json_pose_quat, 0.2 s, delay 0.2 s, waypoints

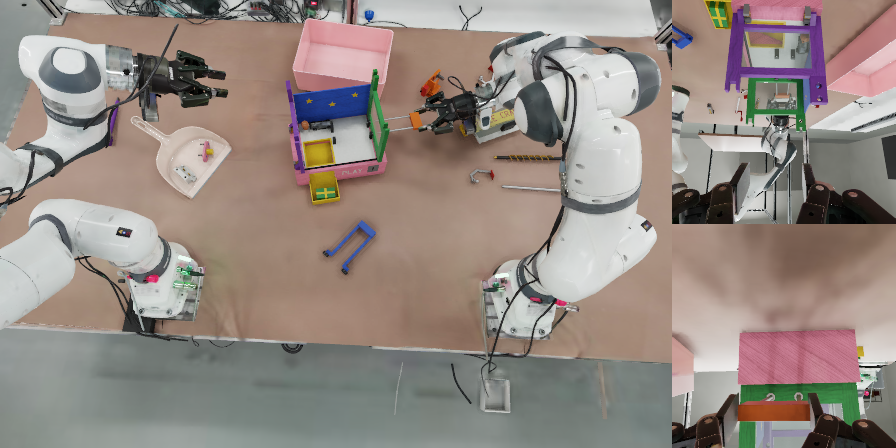R 496 -227 102, -19 92 -34, -98 -20 0, 58. L 355 301 408, 25 -86 -44, 96 28 -1, 44. Camera -207 10 1090, 32 1 -95, 5 -100 1
{"right": {"position": [0.496, -0.227, 0.102], "rotation": [0.364, -0.635, 0.519, 0.443], "gripper": 0.058}, "left": {"position": [0.355, 0.301, 0.408], "rotation": [0.422, 0.507, 0.680, -0.320], "gripper": 0.044}}

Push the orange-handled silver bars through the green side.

{"right": {"position": [0.485, -0.195, 0.103], "rotation": [0.366, -0.635, 0.513, 0.447], "gripper": 0.018}, "left": {"position": [0.355, 0.301, 0.409], "rotation": [0.420, 0.505, 0.683, -0.320], "gripper": 0.045}}
